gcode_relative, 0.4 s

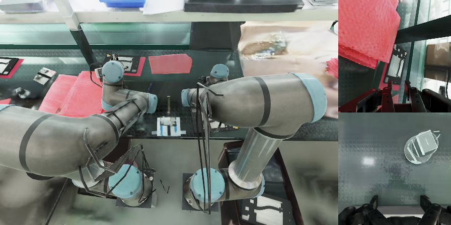R 477 -216 0, 4 1 -100, 13 -99 0, 88. L 557 279 219, 71 23 -67, 64 20 75, 29. Camera -117 -23 930, 50 3 -87, 4 -100 -1

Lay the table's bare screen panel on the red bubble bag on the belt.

T1 G91 G1 X-37.2 Y-15.7 Z0.0 A0.0 B0.0 C0.0 S87.5
